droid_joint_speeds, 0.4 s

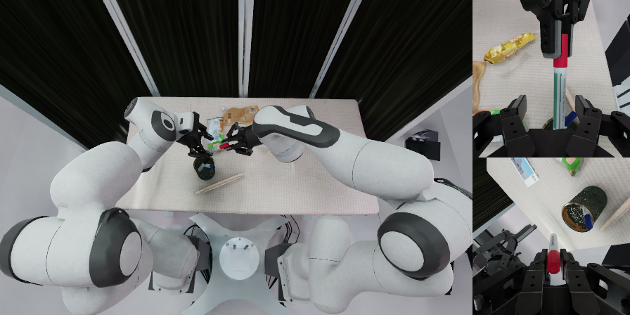R joints 85 -22 -57 -149 55 147 -26, 378 74 266, -5 77 -64, -61 -53 -59, 16. L joints -17 -20 20 -155 -44 128 73, 382 143 233, 3 -64 -77, -100 -6 1, 59. Camera -26 21 1139, 38 2 -93, 8 -100 1

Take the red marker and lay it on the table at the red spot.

[-0.07, 0.05, 0.06, 0.01, 0.06, -0.04, -0.04, 1.00, -0.01, 0.00, 0.01, 0.00, 0.00, 0.00, 0.00, 0.31]
